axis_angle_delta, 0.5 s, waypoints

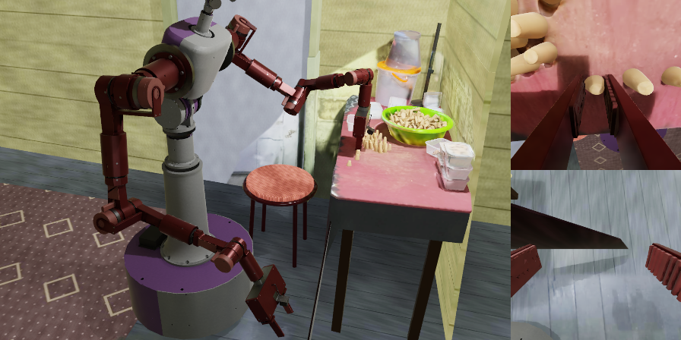R 545 -401 -275, 51 -1 -86, 0 -100 1, 92. L 639 319 22, 0 0 -100, 0 -100 0, 16. Base. Head 47 47. Camera 796 -1374 804, -30 83 -48, 94 34 0

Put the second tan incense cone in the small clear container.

right position: 0.0 0.0 0.0; rotation: -0.08 -0.39 -0.92 0.1
left position: -0.2 1.1 5.6; rotation: -0.62 -0.11 -0.78 0.3; gripper: 1.3
base: 0.0 0.0 0.0
head: -0.1 -0.1
